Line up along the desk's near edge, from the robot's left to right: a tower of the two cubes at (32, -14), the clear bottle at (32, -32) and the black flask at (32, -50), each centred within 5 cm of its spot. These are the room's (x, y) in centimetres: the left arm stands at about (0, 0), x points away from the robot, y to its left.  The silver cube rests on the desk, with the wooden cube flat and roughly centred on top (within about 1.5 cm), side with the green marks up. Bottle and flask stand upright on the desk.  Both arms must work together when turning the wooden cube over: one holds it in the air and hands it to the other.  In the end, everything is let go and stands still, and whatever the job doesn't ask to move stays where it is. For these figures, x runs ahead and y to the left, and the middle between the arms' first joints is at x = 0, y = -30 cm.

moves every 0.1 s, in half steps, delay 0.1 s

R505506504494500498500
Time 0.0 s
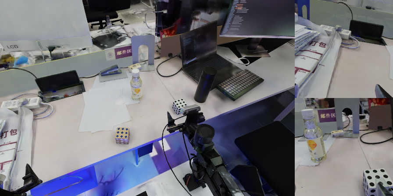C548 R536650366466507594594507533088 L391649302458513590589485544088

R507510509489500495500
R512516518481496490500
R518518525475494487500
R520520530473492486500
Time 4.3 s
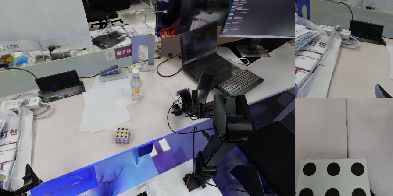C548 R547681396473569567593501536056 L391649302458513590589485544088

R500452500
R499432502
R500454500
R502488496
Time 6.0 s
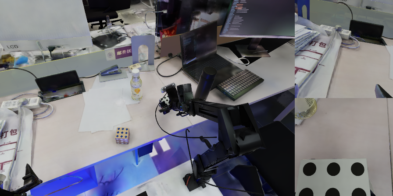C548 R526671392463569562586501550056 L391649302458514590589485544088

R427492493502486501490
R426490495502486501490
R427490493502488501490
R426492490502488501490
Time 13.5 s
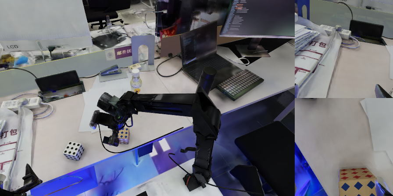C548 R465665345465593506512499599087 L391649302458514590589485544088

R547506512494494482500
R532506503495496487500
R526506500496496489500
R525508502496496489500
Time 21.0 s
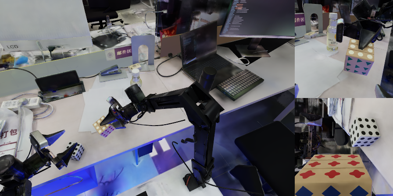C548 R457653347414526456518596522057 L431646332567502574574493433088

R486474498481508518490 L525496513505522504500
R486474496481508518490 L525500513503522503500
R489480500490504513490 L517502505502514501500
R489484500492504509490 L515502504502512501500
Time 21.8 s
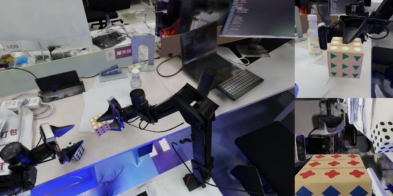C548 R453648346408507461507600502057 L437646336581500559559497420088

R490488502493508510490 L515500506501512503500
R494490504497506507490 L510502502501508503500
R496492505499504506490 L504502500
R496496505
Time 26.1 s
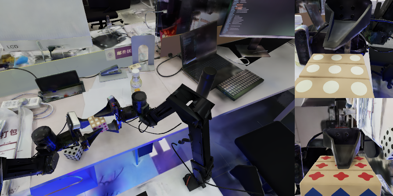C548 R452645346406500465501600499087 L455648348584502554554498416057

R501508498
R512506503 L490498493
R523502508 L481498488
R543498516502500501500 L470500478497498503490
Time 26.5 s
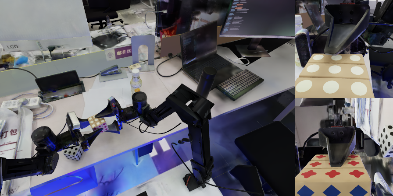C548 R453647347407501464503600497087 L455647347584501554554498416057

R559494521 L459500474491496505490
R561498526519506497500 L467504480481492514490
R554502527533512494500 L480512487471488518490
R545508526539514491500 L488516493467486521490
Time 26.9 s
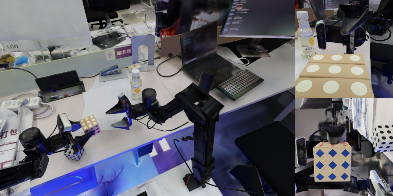C548 R464647352405505468504600502087 L448646343581509557558495419057

R541518526538516488500 L489520495465486522490
R539518530539516486500 L490518493465488522490
R539518530540516487500 L489516491465486520490
R539516532540516487500 L491516490465486520490
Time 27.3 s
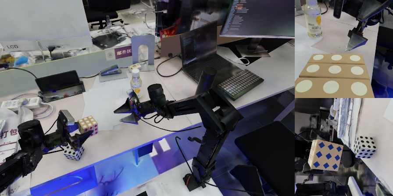C548 R472649357404518480513596524087 L446647343573532561567488426057

R537514531540516489500 L491514490467488521490
R539516532540516489500 L489512491467488521490
R540516534540516489500 L488512488467486521490
R541514537540518487500 L488510488465486520490
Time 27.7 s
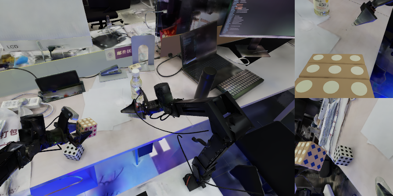C548 R478651362404527493522588542087 L444648342563550559574484434057

R541514537540516487500 L487510486465486520490
R541514541540516487500 L482512486465486520490
R542514544540516489500 L479516482464486519490
R543514547540516489500 L474514480464486519490
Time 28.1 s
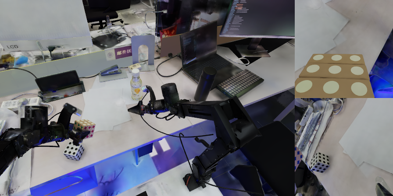C548 R487654370407535513535571560087 L441648341548571552582484445057

R542510550542516488500 L473514477464486519490
R542508555542516488500 L467514475464486519490
R541506557542516488500 L463514473464486519490
R538506558542516488500 L463512473465484522490
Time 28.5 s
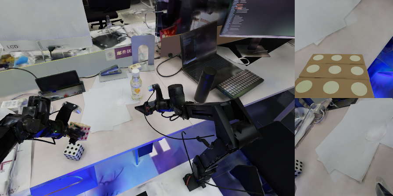C548 R496657379412536531547553571087 L436649338534585540588486455057

R536508559542516488500 L461512475465484522490
R528506562542516488500 L463512473464484519490
R523502564542518488500 L465512474464484519490
R514500565539516491500 L468510473465486520490
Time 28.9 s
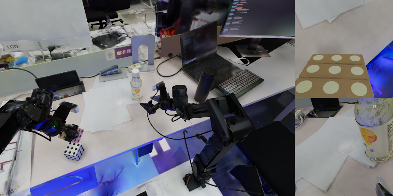C548 R502660390419534549558531575087 L429650336519595525594491466057

R505498559534514491500 L472508475469488517490
R500494550529512493500 L477508477473490512490
R499488532521508496500 L486506481482492507490
R495490526516504498500 L488506482484494506490
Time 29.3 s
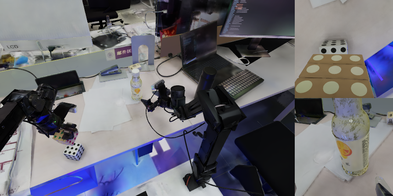C548 R503662399426529560566514574087 L424651334508599511596495473057

R493492527514504497500 L487504484486494507490
R493494525512506497500 L487506486485494509490
R493492521512504497500 L489504485486494507490
R493492521512504498500 L491504485487494505490
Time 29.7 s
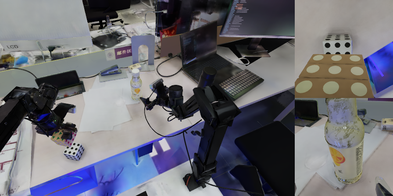C548 R502662403427526564567508573087 L423651333504600506597497476057

R494494519512504498500 L491504485487496505490
R496492520512504498500 L489504485487496505490
R497492518510504498500 L489504485487496505490
R496492514507502499500 L493504486489496504490
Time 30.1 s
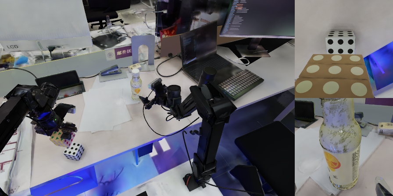C548 R501663406429524566569504572087 L422651332502600502598499478057

R497492507 L495504487492498503490
R498492504 L497502488493498501490
R498492504 L497502488493498501490
R500492504 L497502488493498501490
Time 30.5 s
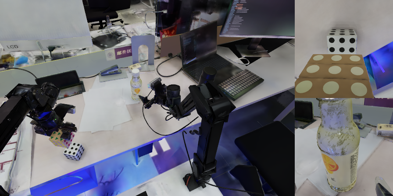C548 R501663407429524567569503572087 L421651332501600501598500479057

R500492504 L497502492
R499494502 L497502497
R499496502
hold
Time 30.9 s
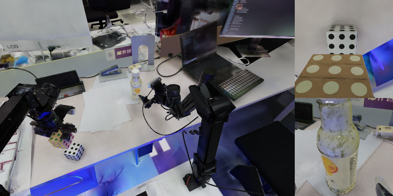C548 R501662407429523567569502572087 L421651331500600498598500480057

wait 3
R489500511 L502510501
R478500521 L505520504498502499490
R467504532 L507542509497504501490
R461508535 L510560513497504501490
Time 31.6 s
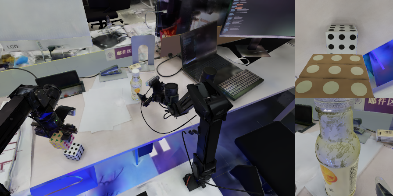C548 R498661410429522567569501572087 L421654331500600497598499480057

R461512535 L511566511
R464514534 L507564509500502500490
R469516532 L503546508
R470516530 L504532506
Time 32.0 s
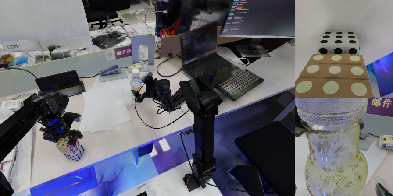C548 R490662417429522567569500573087 L422666332499600494598499478057

R481512518496502500460 L503516503
R494510504496502500460 L501508503
R502506501497502501460
R502506501497500501460
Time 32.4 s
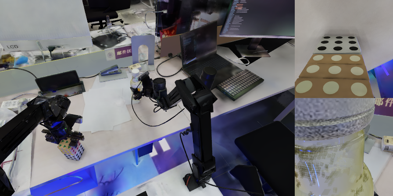C548 R487663420430522567569500572061 L422668332499600495598500478057

R502506501497500501460
R501506498497500501460
R501506498 L503502499500502500531
R501504498 L502502501500502500531
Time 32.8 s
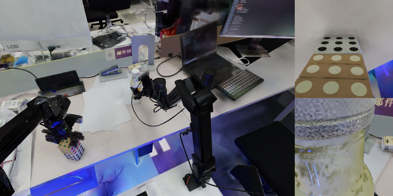C548 R487663421430522568569501572061 L422669332499600495598500478059

R501504498 L503500499500502500525
R501504498 L500500500500500500506
R499504497
R499504497
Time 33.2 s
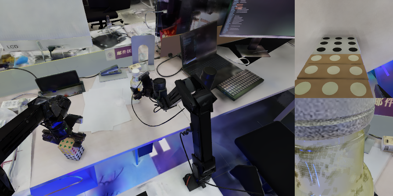C548 R487663421430522568569501572061 L422669332499600495598500478086

R501504498
R501492498
R499480497
R499454497 L500486500
R499428502 L500472500
R498436506 L499448497
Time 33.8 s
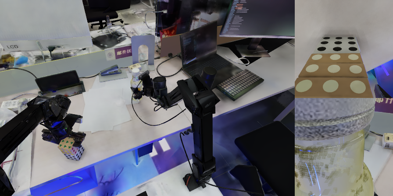C548 R487661420430525567569503572061 L422667333499600495598500478086

R498464504 L499430493
R499486502 L497444492
R499484502 L489448480503500497500
R498482504 L482448475508500497500
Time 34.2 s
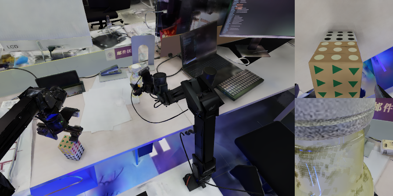C548 R487656420430525567569503572061 L422657333499600496598500478086

R498482504 L482446477510500498500
R498482504 L491470485
R498484504 L491480485505502498500
R499488502 L489478485508502497500
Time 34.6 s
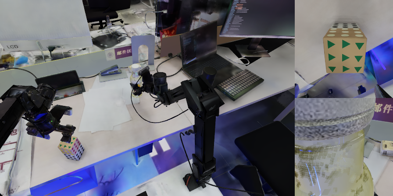C548 R487655420430524567569502572061 L419650329500600500598500479086

R500494500 L489476485510502498500
L489482489508500497500
L492486492505500498500
L494486493505502498500
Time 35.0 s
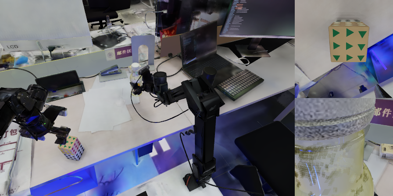C548 R487654420430523567569502572061 L417647327501600504598500479086

L495486491505502498500
L495486491505502498500
L494488493505500498500
L498494495
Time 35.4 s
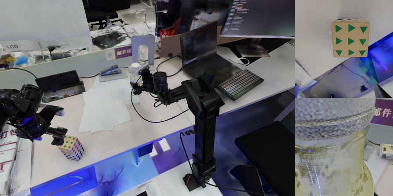C548 R487654420430523567569502572061 L416644325502600507598500478086

L501496498
hold
hold
hold
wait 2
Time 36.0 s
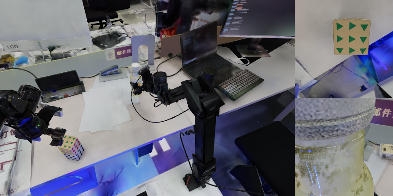C548 R487654420430523567569502572061 L415644325502600508598500478086

hold
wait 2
R496500489
R491500481500498500490
R482498460500494500490
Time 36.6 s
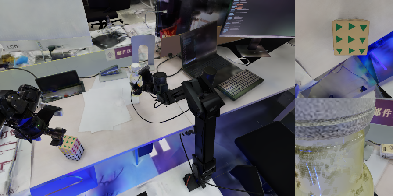C548 R486654419429523567569502572061 L415644325502600509598500478086

R479498443500494500490
R475496437500492500490
R475498437500492500490
R477498438500492500490
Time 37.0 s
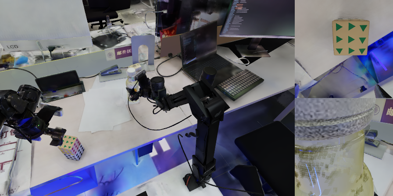C548 R482653408426523563565501576061 L415644325502600509598500478086

R475500437500492500490
R475498437500494500490
R477498438498494499490
R477498438497492501490
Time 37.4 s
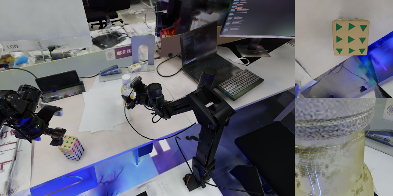C548 R477652395423523559561500580061 L415644325502600509598500478086

R478500439497492501490
R477504438498492499490
R477500438498494499490
R477504438498494499490
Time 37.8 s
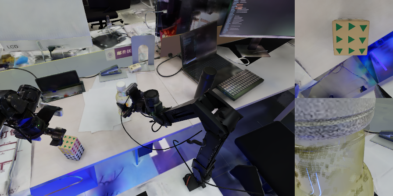C548 R472651382419522554555500583061 L415644325502600509598500478086

R478508439498494499490
R479512437498492499490
R478510439497492501490
R478512439497492501490
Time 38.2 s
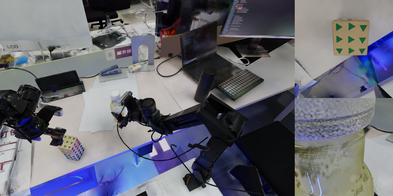C548 R467652369416523549550500586061 L415644325502600509598500478086

R478514439498494499490
R481520444500494500490
R484522452
R488520467498498499490
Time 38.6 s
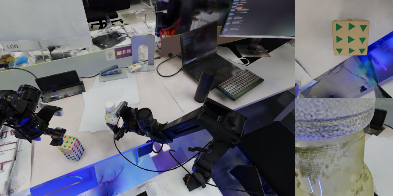C548 R463654357413523544545500589061 L415644325502600509598500478086

R492524479
R495530487498500499490
R497532488
R498522490499498502490
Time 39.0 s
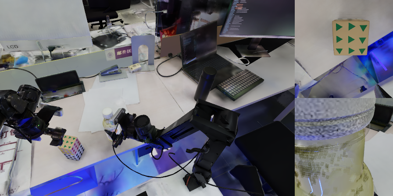C548 R461659352413523543544500590061 L415644325502600509598500478086

R498514495
R498516499
R498518499
R501522498
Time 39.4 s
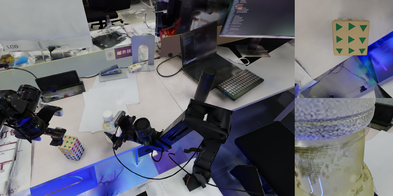C548 R461661351412522542543500590061 L415644325502600509598500478086

R501522498
R501518498
R500510500
R500506500
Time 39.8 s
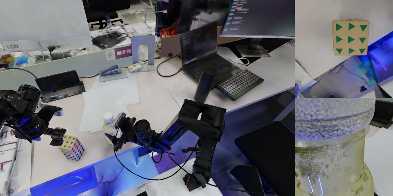C548 R461663351412522542543500590061 L415644325502600509598500478086

R500508500
R501508498
R501508498
R500506500
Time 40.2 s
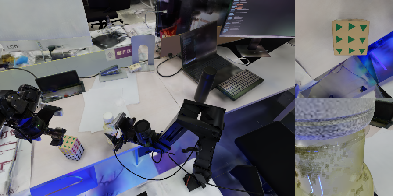C548 R461664351412522542543500590061 L415644325502600509598500478086

R500504500
R501504498
R501504498
R500504500
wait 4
R500502500499500497528
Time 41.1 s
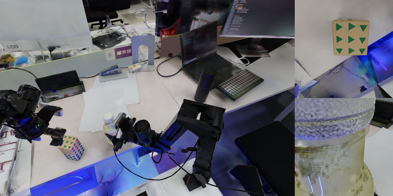C548 R461664351412522542543500590061 L415644325502600509598500478086

R500504500499500497528
R500502500499500497523
R500492500501500503505
R500494500
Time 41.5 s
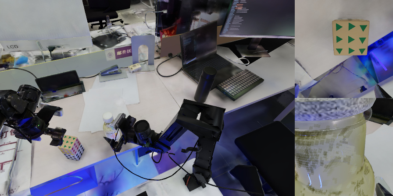C548 R461665351412524542543500590087 L415644325502600509598500478086

R499492502
R499494502
R509494495
R519492491
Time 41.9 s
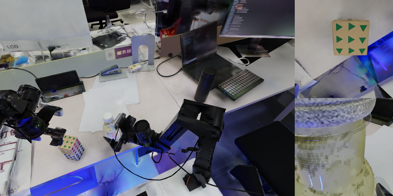C548 R461664351412523542543501590087 L415644325502600509598500478086

R540490482
R557490474
R566494487499508497500
R570496504499516497500
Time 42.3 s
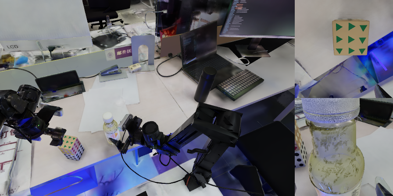C548 R469661347412521542543501590087 L415644325502600509598500478086

R571500522497522497500
R571502528498524495500
R569504532498526495500
R568504534498526495500
